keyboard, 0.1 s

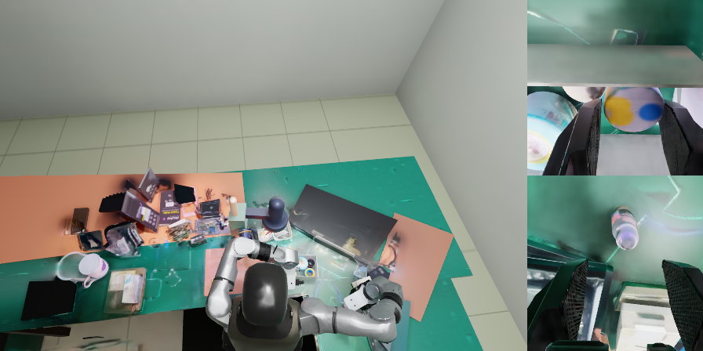R 361 1112 156, -18 98 -10, -44 1 90, 44. L 112 1158 274, 0 100 -1, -100 0 2, 33. Camera 1199, 2 85 53, 100 -2 0

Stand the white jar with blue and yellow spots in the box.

R> x1 L> f1 x11
